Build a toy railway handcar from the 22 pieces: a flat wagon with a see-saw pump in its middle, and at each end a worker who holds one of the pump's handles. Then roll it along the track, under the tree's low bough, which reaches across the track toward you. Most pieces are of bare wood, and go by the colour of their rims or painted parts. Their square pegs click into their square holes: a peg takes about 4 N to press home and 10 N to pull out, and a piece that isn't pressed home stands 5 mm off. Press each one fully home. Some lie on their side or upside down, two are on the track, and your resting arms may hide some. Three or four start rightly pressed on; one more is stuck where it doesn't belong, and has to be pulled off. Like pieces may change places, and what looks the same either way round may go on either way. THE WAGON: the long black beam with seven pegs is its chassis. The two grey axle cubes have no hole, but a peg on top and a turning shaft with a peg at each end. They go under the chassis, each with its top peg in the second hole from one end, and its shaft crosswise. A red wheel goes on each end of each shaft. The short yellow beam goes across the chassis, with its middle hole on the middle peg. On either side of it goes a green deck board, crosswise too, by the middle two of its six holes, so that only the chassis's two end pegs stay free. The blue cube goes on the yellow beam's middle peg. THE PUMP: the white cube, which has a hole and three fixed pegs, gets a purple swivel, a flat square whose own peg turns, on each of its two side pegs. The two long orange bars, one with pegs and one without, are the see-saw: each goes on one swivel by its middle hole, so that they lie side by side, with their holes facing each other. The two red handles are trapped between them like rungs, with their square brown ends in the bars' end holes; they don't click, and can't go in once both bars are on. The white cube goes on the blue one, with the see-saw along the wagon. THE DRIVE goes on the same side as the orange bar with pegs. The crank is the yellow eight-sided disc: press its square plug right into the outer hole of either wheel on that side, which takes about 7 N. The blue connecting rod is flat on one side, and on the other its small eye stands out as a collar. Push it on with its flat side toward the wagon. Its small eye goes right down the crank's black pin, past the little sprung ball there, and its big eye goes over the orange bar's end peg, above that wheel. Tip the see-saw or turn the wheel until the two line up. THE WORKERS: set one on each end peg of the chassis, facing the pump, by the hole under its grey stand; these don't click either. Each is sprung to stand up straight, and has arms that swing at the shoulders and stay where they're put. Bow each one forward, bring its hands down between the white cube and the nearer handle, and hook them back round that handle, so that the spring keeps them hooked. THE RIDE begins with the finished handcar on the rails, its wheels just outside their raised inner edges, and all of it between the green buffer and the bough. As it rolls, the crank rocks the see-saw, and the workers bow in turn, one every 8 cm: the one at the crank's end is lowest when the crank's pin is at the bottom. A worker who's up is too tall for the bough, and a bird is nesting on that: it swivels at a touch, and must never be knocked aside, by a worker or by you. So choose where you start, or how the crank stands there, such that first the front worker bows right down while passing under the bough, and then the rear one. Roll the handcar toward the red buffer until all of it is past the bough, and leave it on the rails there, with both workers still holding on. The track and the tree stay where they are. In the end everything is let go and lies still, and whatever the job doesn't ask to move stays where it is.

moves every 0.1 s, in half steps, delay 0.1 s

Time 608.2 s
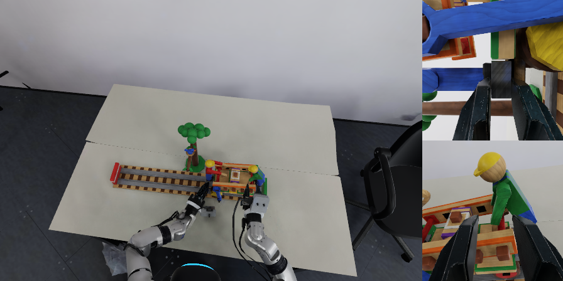C560 R538718332508518598598514489030e560730256 L499748346553501585500600499016e445725284

R501500492
R502500496
R502502498
R502504498
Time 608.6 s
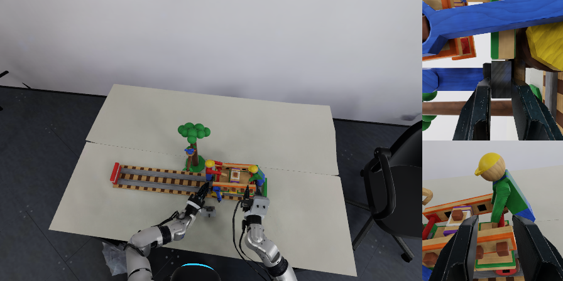C560 R538717331508517598598514490030e561730256 L499748346553501585500600499016e445725284

R502504498
hold
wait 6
R494500499500498484500 L496500500
R487500495501496470500 L490500501
